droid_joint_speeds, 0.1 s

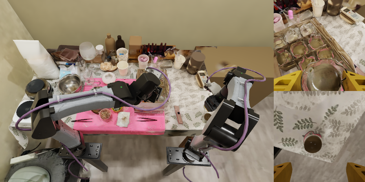R joints -30 84 65 -66 -1 -57, 228 -400 130, 9 -3 -100, 44 -89 6, 62. L joints -65 86 72 -27 -26 -23, 248 -81 246, 69 -43 -58, -51 -86 3, 45. Camera -171 -28 840, 55 3 -84, 5 -100 0

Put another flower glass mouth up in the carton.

[-0.04, 0.06, -0.18, 0.22, -0.02, -0.06, 0.33, -0.01, 0.00, 0.01, 0.00, -0.02, -0.01, 1.00]
